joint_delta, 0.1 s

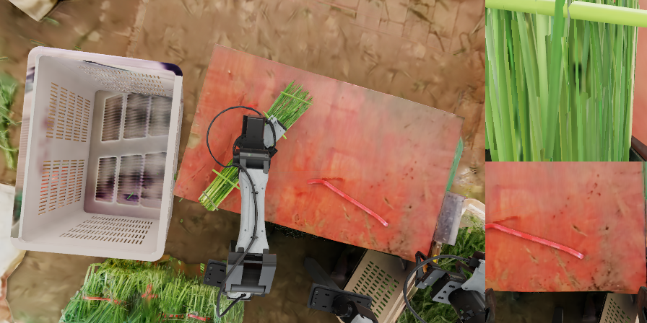R joints -14 76 99 -85 -7 -12, 270 -225 317, 49 1 -87, 0 -100 -1, 98. L joints 10 120 91 -47 12 37, 451 225 49, 26 -17 -95, -47 -88 2, 64. Camera 387 312 953, -1 -6 -100, 25 -97 5

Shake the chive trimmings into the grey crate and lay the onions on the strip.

L500479510499512507489
